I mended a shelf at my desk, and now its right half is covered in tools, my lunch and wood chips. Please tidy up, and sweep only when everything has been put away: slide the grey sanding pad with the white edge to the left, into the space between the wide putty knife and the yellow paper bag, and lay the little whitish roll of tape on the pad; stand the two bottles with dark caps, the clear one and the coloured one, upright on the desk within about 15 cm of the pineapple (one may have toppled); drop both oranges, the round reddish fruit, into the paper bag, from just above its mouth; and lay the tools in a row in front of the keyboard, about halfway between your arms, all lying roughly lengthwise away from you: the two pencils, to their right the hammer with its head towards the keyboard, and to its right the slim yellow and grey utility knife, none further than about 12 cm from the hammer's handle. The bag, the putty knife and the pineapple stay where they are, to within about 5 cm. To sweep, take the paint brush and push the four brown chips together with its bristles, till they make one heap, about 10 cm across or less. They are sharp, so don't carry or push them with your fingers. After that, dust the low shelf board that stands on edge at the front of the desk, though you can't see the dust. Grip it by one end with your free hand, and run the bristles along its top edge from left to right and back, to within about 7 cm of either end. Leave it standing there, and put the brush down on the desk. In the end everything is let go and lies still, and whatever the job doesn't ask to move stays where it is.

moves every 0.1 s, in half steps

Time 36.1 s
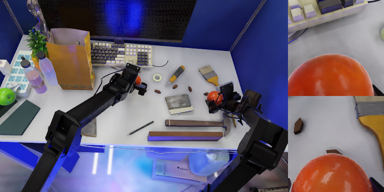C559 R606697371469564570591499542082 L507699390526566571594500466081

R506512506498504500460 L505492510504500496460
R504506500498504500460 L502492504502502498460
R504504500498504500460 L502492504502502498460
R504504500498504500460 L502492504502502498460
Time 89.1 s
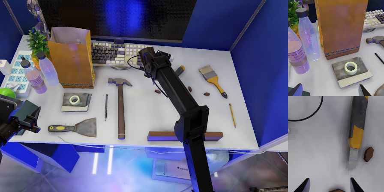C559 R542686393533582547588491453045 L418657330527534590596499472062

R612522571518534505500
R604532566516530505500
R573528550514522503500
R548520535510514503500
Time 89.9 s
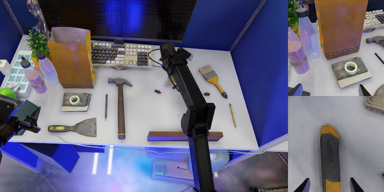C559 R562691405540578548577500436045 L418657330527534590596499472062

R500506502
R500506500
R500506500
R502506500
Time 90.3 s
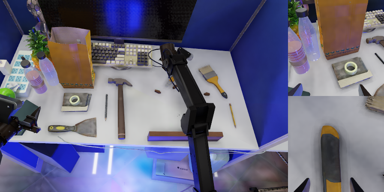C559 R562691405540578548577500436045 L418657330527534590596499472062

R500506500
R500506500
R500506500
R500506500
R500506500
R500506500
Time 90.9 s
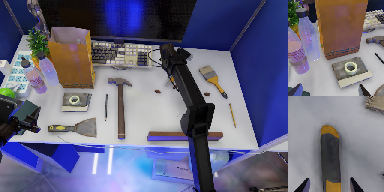C559 R562692405541578548577500436045 L418657330527534590596499472062

hold
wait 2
R504514506
R505528512
R511552523500498500500
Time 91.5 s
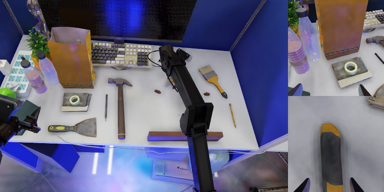C559 R562694406541578548577499436045 L418657330527534590596499472062

R516564531
R518554529
R515538521
R505514514
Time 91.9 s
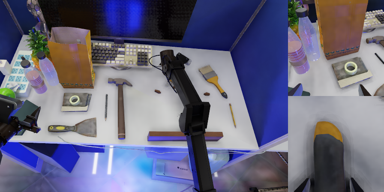C559 R566705410542577547576498435045 L418657330527534590596499472062

R499508512
R496506506500496502460
R498506502500496502460
R498506500498496502469
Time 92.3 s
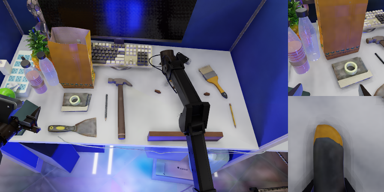C559 R566705411542576549577499436030 L418657330527534590596499472062

R496506500498496504471
R498506500498496504471
R496506500498496504471
R496486500
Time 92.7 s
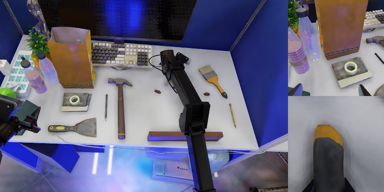C559 R565705411542577549577499436030 L418657330527534590596499472062

R494466498
R471430480500488502490
R450402463502480502490
R419396443504470502490
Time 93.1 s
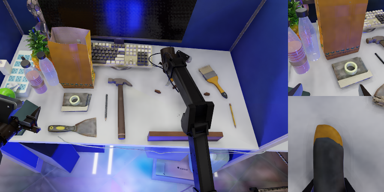C559 R562695405539578549581497441030 L418657330527534590596499472062

R391398436508462504490
R378438423504456504490
R377472417502454504490
R377488415504454502490
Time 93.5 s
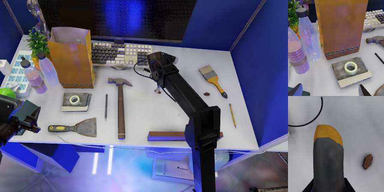C559 R543686391526579556592498461030 L418657330527534590596499472062

R375486417506454502490
R376502421506452504490
R380524423506452504490
R400558434504458504490
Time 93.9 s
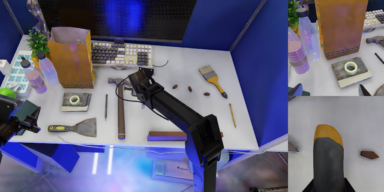C559 R518691372506578562600498493030 L418657330527534590596499472062

R415574447504464504490
R447560475506476504490
R468544496506486504490
R488528505504494504490
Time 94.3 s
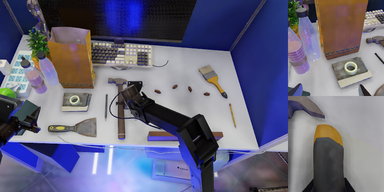C559 R510703366498578563600498505030 L418657330527534590596499472062

R494518504
R494508502500498502518
R496504502500498502518
R496494498500498502516
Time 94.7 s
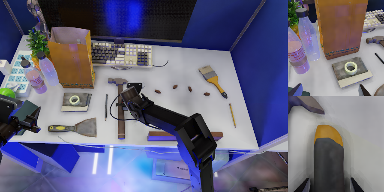C559 R510705366498578563600498506046 L418657330527534590596499472062

R496486496
R496488496
R498490498
R498494498
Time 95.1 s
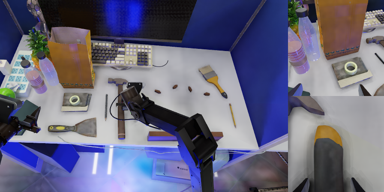C559 R510704366498578563600498506047 L418657330527534590596499472062

R498494498
R498494498
R500494498
R500494498
R498496500
hold
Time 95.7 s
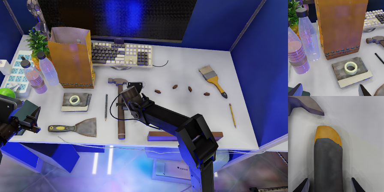C559 R510704366498578563600499506047 L418657330527534590596499472062

hold
hold
hold
hold
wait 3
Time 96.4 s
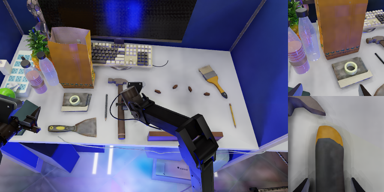C559 R510704366497578563600499506047 L418657330527534590596499472062

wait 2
R502486492
R505472486
R543454480496500496500
R577446476492498494500
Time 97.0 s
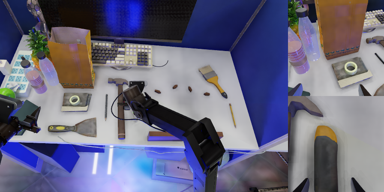C559 R511699363496578563600499507047 L418657330527534590596499472062

R617454481489498489495
R637466488487500487495
R643482486483500485493
R641488482483498487500
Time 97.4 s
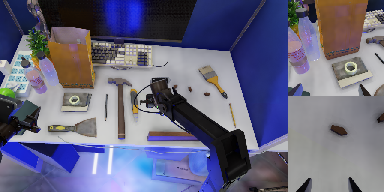C559 R539689361503583556600493505040 L418657330527534590596499472062

R641494482485498489495
R641498484484500491500
R639500486484502493500
R639500484484502495500
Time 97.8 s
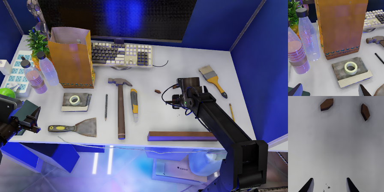C559 R567688358508587548599489502037 L418657330527534590596499472062

R639498484484502497495
R637496486486500497495
R637496488488500499495
R637506486486500499500
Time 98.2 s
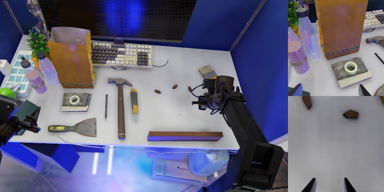C559 R594686356511590541599488499031 L418657330527534590596499472062

R637514486486500501500
R635518488488500503500
R625524489490498505500
R617526489492498506500
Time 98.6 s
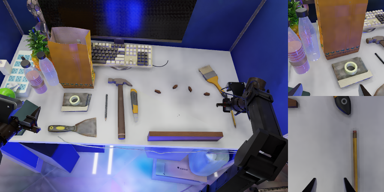C559 R618688354511593536599489497030 L418657330527534590596499472062

R583522493494496504500
R552518495496496504500
R520512499
R502508502
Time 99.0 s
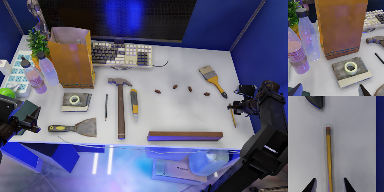C559 R631690352510594533599490497030 L418657330527534590596499472062

R496506502
R498506502
R496506502
R498506502
R498506502
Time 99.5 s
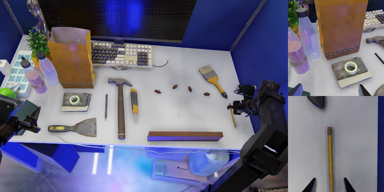C559 R630690352509594533600491498030 L418657330527534590596499472062

R498504502
R498504502
R498504502
R498504502
R498504502
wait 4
R502514498
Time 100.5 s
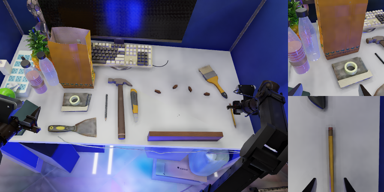C559 R630691353509594533600491498030 L418657330527534590596499472061

R502528496
R506556496500498500500
R510574501
R510562505
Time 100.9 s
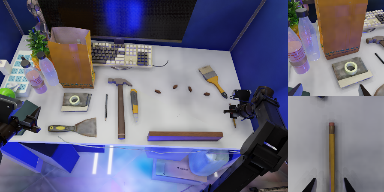C559 R630701352507595532600492500030 L418657330527534590596499472062

R508542508
R507520510
R504514506
R500508502500498498470
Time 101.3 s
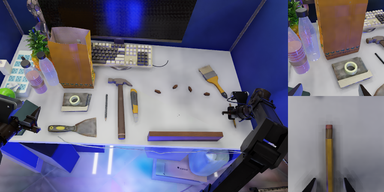C559 R631705353508594533600492500024 L418657330527534590596499472061

R500506500500500500470
R500504498500500500484
R500504498500500500495
R500504498500500500495
R500504498500500500495
R498488498
R498472498
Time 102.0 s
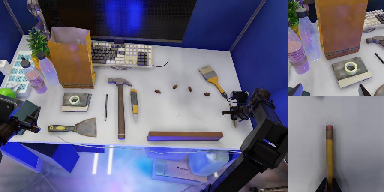C559 R631705353508594533600491500007 L418657330527534590596499472062

R470444498498502500495
R442420503
R399432506498500500495
R372460505496498502495
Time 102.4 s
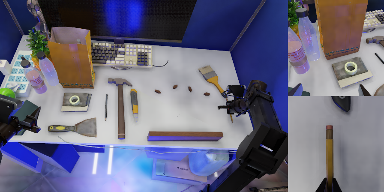C559 R622694354508594533600491501007 L418657330527534590596499472061

R358482498494498502495
R360486498496498502495
R364484500498498500495
R364486502498498500495
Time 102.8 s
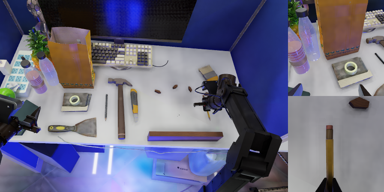C559 R589691356504595530599493509007 L418657330527534590596499472061

R364486500498500500495
R366486500498500500495
R366484502500500498495
R365482506502502498495
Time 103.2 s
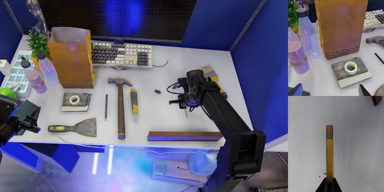C559 R562689356502595530599494513007 L418657330527534590596499472061

R368488504502502500495
R368490504
R367488506502504500495
R367488506504504498495
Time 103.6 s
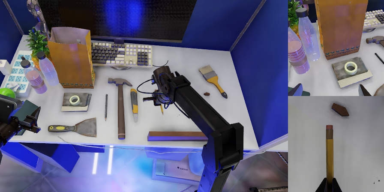C559 R538687357500595531599495516007 L418657330527534590596499472061

R370488505504504498495
R370488505506506498495
R372492505506506498495
R369496507506506498495
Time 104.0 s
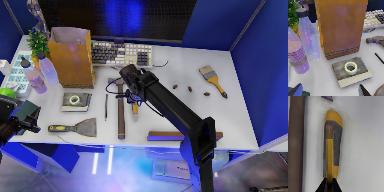C559 R510685358499594534598495517007 L418657330527534590596499472061

R373510507504510498495
R376522505502512496495
R420560503498516492495
R464594498495520488495
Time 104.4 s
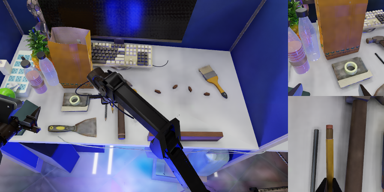C559 R483694358500594534599495514007 L418657330527534590596499472061

R496582502497518490495
R509554511502514494495
R505518512506506498495
R503506512508504500495
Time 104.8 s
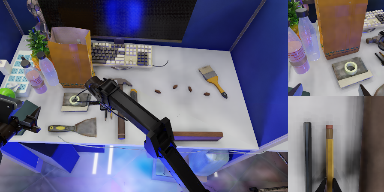C559 R483705358505595531599492509007 L418657330527534590596499472061

R505496510506504498520
R506494508504504498520
R508494506504504498515
R508498504
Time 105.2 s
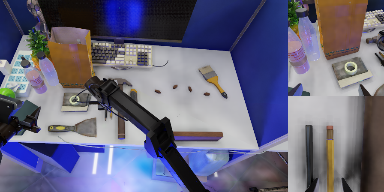C559 R483705358505595532599492508025 L418657330527534590596499472061

R508496506
R508492506
R508492506
R508488504
R508484504
R506484504
R506484504
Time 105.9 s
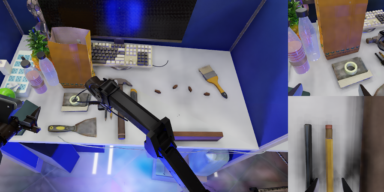C559 R483705358505595532599492508025 L418657330527534590596499472061

R506488504
R508492504
R508492504
R508490504
R508490504
R508490506
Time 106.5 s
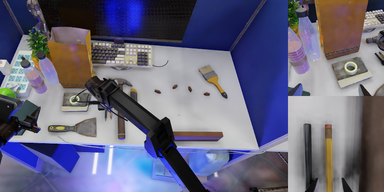C559 R483705358506595531599492508025 L418657330527534590596499472061

R508488506
R506488506
R506488506
R506488506
R506488506
R506488506
R506488506
R506488506
R506488506
R506488506
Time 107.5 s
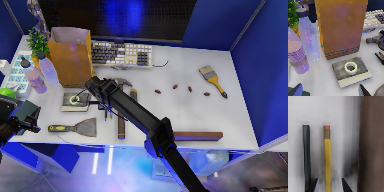C559 R483705358506595532599491507025 L418657330527534590596499472061

R504492504
R502496502
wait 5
R502480496
R504464492
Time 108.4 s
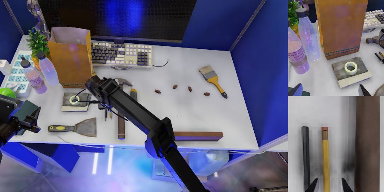C559 R484703359507594533599491507025 L418657330527534590596499472061

R546448501500494504500
R586442511500490506500
R620450531501486512505
R632462542503484512505
